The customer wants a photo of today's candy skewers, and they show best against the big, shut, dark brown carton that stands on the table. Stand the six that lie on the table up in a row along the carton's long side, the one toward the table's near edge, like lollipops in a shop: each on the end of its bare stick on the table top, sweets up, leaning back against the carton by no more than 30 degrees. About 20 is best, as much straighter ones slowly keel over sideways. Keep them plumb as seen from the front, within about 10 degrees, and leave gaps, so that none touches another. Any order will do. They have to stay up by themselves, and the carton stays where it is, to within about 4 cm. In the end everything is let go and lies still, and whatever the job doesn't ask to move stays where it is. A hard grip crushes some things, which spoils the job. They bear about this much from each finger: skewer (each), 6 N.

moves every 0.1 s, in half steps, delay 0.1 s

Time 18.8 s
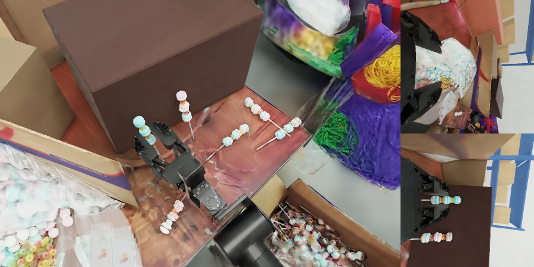C562 R475677347435498576576492565026e573678231 L380649235502557582600501497083e426659147

R490514508501508507500
R494510508499508506500e503498523
R497506512500510509500e508498530
R492512507503506508500
R493512506501506507500
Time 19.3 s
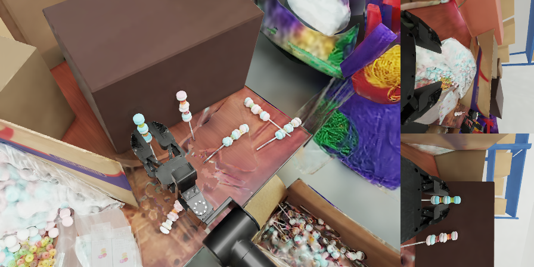C562 R474680349443492581582499557026e572678236 L380649235502557582600501497083e426659147

R497512507500506504500e506498527
R498508505e519494537
R497504503
hold
hold
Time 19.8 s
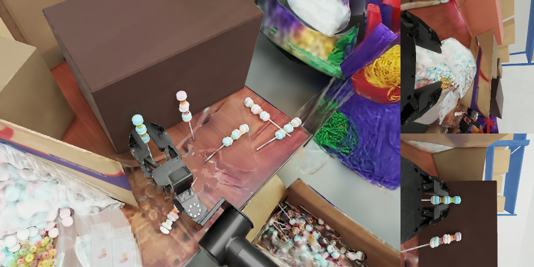C562 R472682350445490583583501555026e572678240 L380649235502557582600501497083e426659147

hold
hold
R502500501500500500509
R502500501500500500509
R502500501500500500507
hold
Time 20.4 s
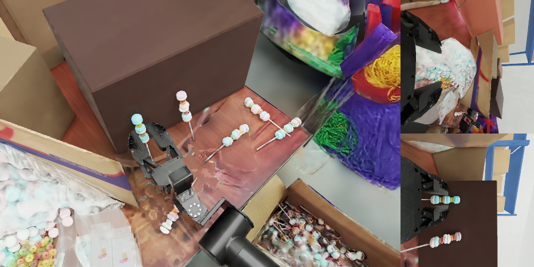C562 R473682350445490583583501555032e572678240 L380649235502557582600501497083e426659147

hold
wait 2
R508500488500500500507
R515500476500500500507
R523502462500490491505
R529500456500482485500e584476503
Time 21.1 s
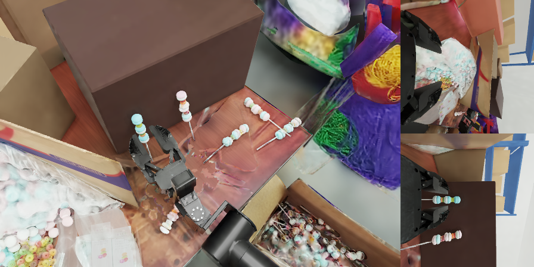C562 R475682347444491582582500557039e576677239 L380649235502557582600501497083e426659147

R525498468503476479500e588468520
R510498474503472475500
R505496489501472474500
R503494499502470477500
R506492496502470477500
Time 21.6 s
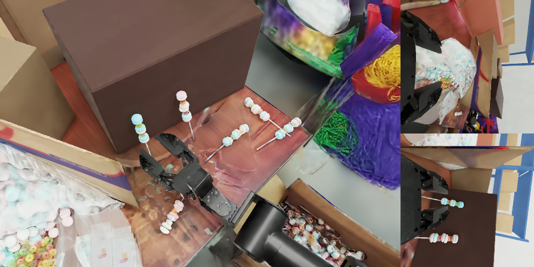C562 R478683340425504566565484575040e594669245 L380649235502557582600501497083e426659147

R512496492503472475500
R514494484504472476500
R517496481503470475500
R518498480503470475500
R518498484503472475500
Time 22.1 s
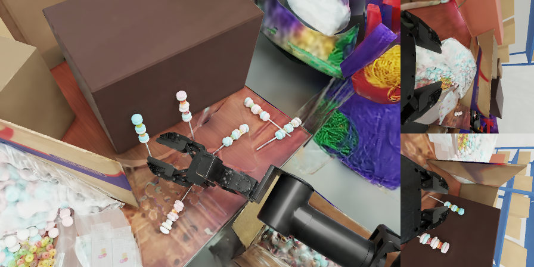C562 R481684335413523543536472589040e606658256 L380649235502557582600501497083e426659147

R517504481503472475500
R517506481503470475500
R516514479503470475500
R519516482503472475500
R520520480501472474500
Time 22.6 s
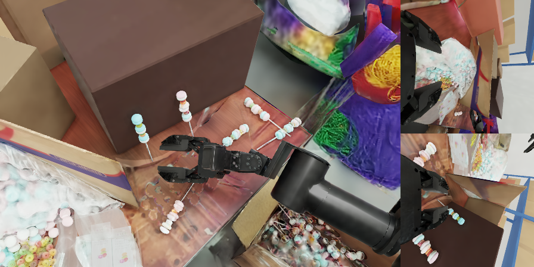C562 R486686329412543519503466594040e611647265 L380649235502557582600501497083e426659147

R519518482501472474500
R519518482503470475500
R519516482503470475500
R519518482503472475500
R519516482503472475500
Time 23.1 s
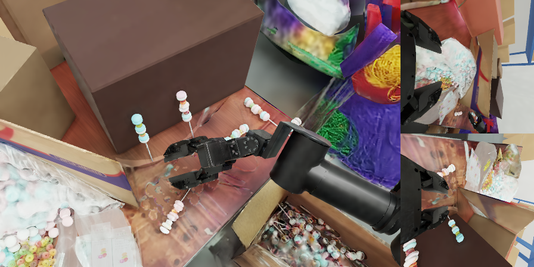C562 R491691323422563496469468590040e609642273 L380649235502557582600501497083e426659147

R517518481501472474500
R513516482501472474500e471506526
R513516480500470476500
R513514480502470477500
R514514482501474478500
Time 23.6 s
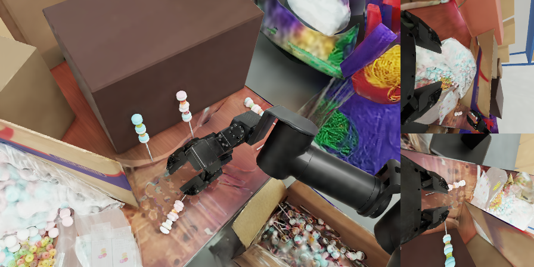C562 R497696317444579478439478577040e603641280 L380649235502557582600501497083e426659147

R510512483501478483500
R509512489500482485500
R503506493500490491500
R502506495501490492500
R506508492501484487500
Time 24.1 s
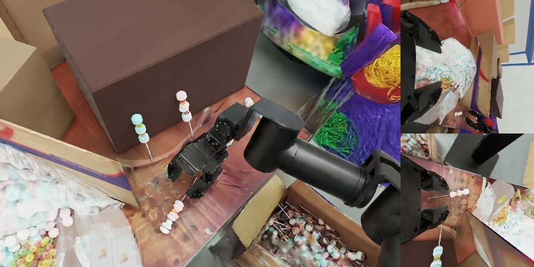C562 R500698314459586470425487565040e597641285 L380649235502557582600501497083e426659147

R505508489500482485500
R503506493500486489500
R502506495501484487500
R504506495502480481500
R497502497500486489500
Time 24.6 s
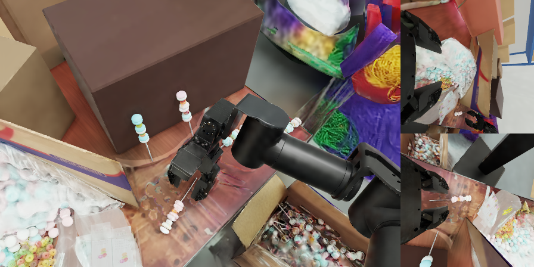C562 R502700312476591466415498553040e592641289 L380649235502557582600501497083e426659147

R496500500e492490512
Re499490506
hold
hold
hold
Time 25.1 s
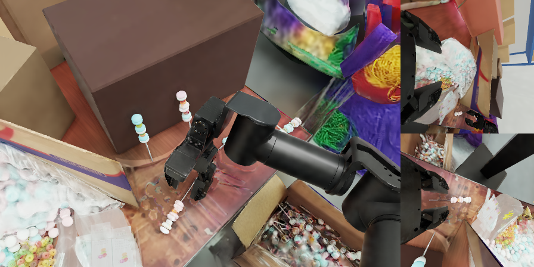C562 R501700311480591465413500549040e589640291 L380649235502557582600501497083e426659147

R495508491
R491512481
R482524461
R474532451
R474538447e492508499
R476538452e491506500
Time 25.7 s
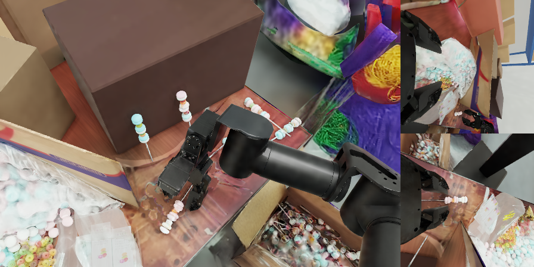C562 R498705305480592466414500550040e589643290 L380649235502557582600501497083e426659147

R483534464
R485530474
R492522483498500499492
R495514491498500499492
R497508497500500500487
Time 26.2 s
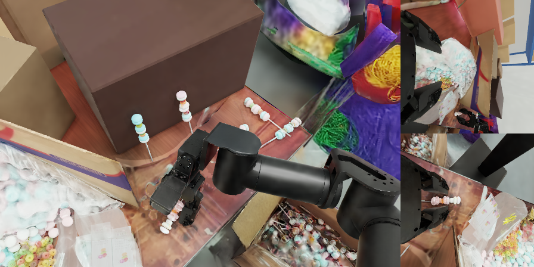C562 R495712298480591465413500550037e587645289 L380649235502557582600501497083e426659147

R499504497500500500490
R499500497500500500493
hold
hold
hold
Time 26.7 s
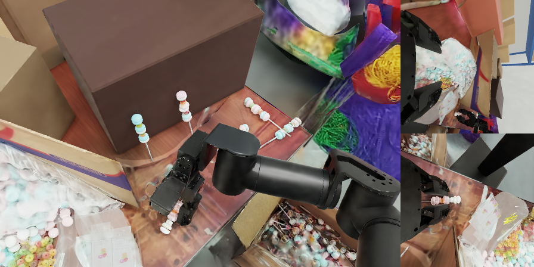C562 R495713298480592465414500550026e588645289 L380649235502557582600501497083e426659147

hold
R498488499499502502500
R497474501500504504500
R497452512501514513500
R495438520500524520500
R497450531499528522500
R495466535500530524500
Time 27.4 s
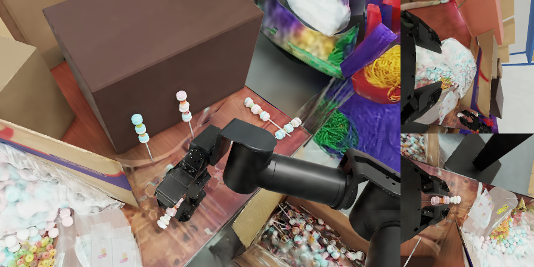C562 R493704300466588468421492560026e594642287 L380649235502557582600501497083e426659147

R500476539500532524500
R500478539498530523500
R499478541498530523500
R499478541500530524500
R500476539500528524500
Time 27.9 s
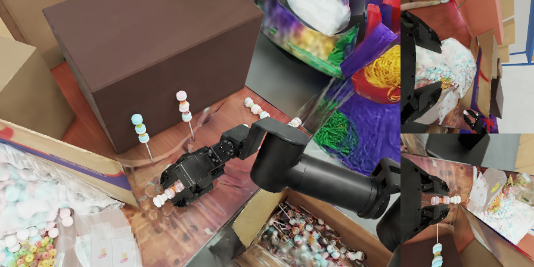C562 R492697311440577480445477580026e604640280 L380649235502557582600501497083e426659147

R500476539498528523500
R499476541498530523500
R499478541499530522500
R500478539499530522500
R500476539500530524500
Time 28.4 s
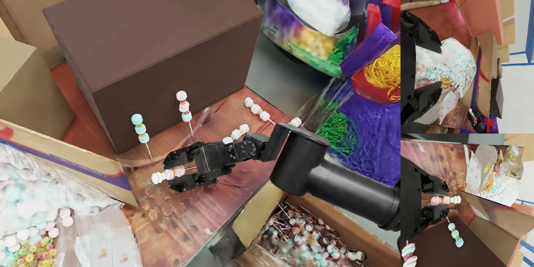C562 R490691322422562499474469592026e611639274 L380649235502557582600501497083e426659147

R500476539500528524500
R500478539498528523500e509518471
R501478542498530523500e505524469
R499478541497530525500
R498478539498530523500
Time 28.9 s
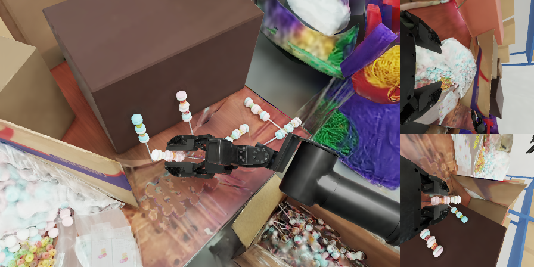C562 R490685332413543522507467594026e614642267 L380649235502557582600501497083e426659147

R499480541498530523500
R496478538499530526500
R499480541499530526500
R500484539498530523500
R501482542498530523500
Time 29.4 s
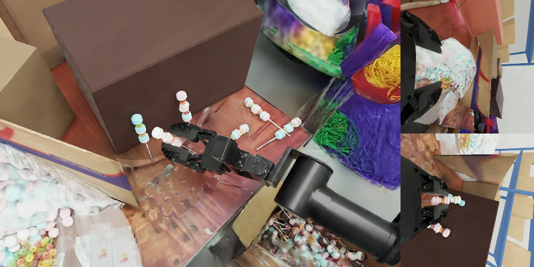C562 R489679343414524546540473588026e611651260 L380649235502557582600501497083e426659147

R497486540497528525500
R499490541497530525500
R496506538498530523500
R492516532498528523500
R494518519498516514500e456538476
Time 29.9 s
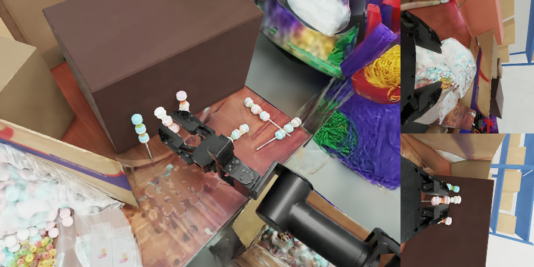C562 R489677353427506568567485573026e601662253 L380649235502557582600501497083e426659147

R493516515499514513500e458532477
R498514519500520515500
R494520513498518514500
R497514507499510508500
R497510507499510506500
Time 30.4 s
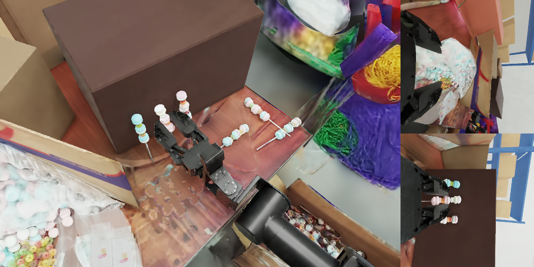C562 R487681357437499578578495563026e590671248 L380649235502557582600501497083e426659147

R498508510499512508500
R493512506498510510500
R498510505499508506500
R498510505500504504500
R499508506
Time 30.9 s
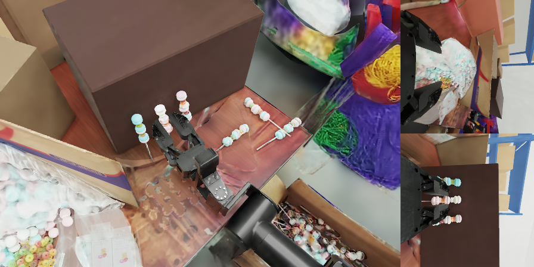C562 R486683358444495583583500556026e584674246 L380649235502557582600501497083e426659147

R499506502
R500504500
hold
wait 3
R500502500500502500509
R500502500500502500509
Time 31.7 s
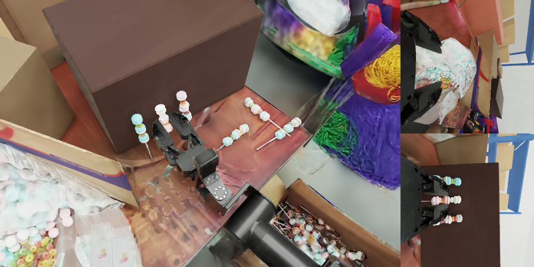C562 R486683359444495583583501556027e583674246 L380649235502557582600501497083e426659147

R500502500498500499507
hold
R500496500
hold
hold
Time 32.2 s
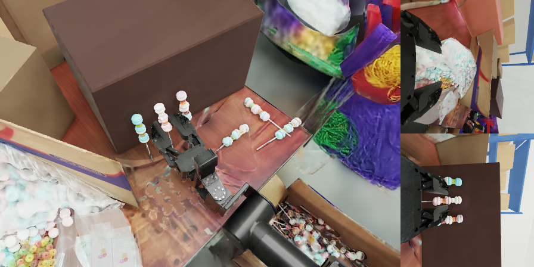C562 R486684359444495583583501556034e583674245 L380649235502557582600501497083e426659147

R509498491500500500506
R516500479500500500506
R524502465499492493505
R529500456498484484500
R527498468499478478500
R518496480499474478500
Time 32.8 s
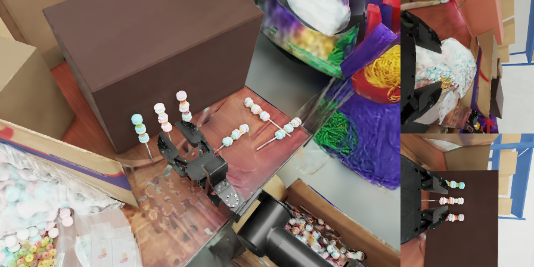C562 R491685351438501578578495562040e593669244 L380649235502557582600501497083e426659147

R523494502500474476500
R527496514498472475500
R531494525499474473500
R532494525501474474500
R532494525498474475500
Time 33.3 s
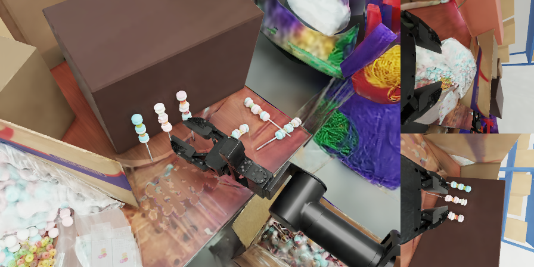C562 R497685352422519559557481580040e608657254 L380649235502557582600501497083e426659147

R537498530499474473500
R537498530501474474500
R537504530498476475500e504468541
R535512524496474474500e496476538
R538514523498474475500
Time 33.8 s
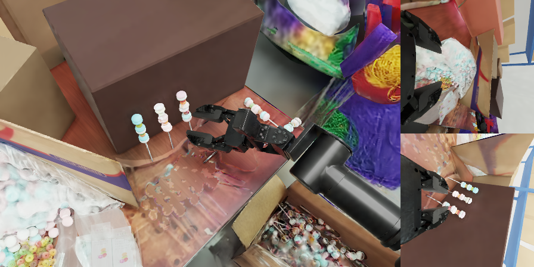C562 R505686356416539537528473592040e612646265 L380649235502557582600501497083e426659147

R543514521499476473500
R544516515499476473500
R542514514498474475500
R544516515498474475500
R543516517498476475500
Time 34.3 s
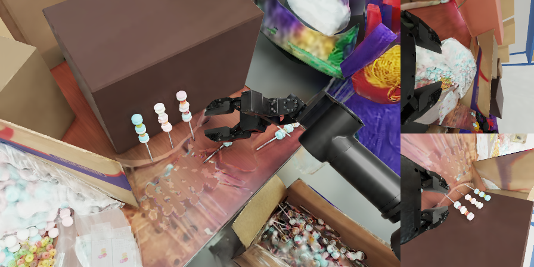C562 R516691359421560515497472596040e609640275 L380649235502557582600501497083e426659147

R540516514498474475500
R538514513497474477500
R539514515497474477500
R539516515498474475500
R539514515498476475500
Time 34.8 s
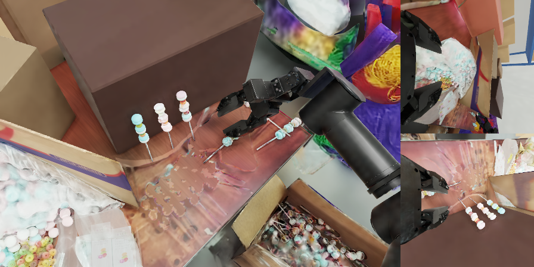C562 R527696361437577495467478592040e601638285 L380649235502557582600501497083e426659147

R535512514497476477500
R532512512498480479500
R522508510498486486500
R521506507497486488500
R516506507499486488500
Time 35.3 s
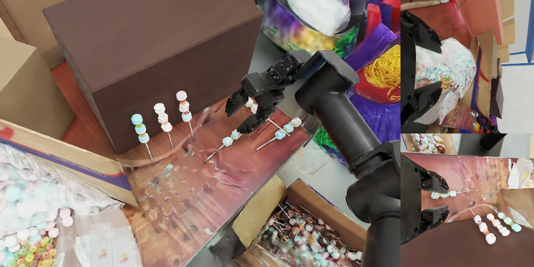C562 R536699363454587483446488584040e590635293 L380649235502557582600501497083e426659147

R514504508500490489500
R513504506500492491500
R510504502498492490500
R512504503498486486500
R511502505497480481500
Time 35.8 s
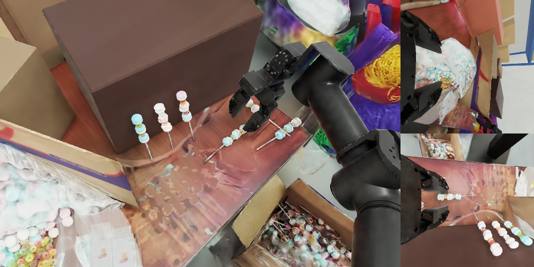C562 R540700364465591478437495578040e582632298 L380649235502557582600501497083e426659147

R505500504499488488500
R500498504
R504500502
hold
hold
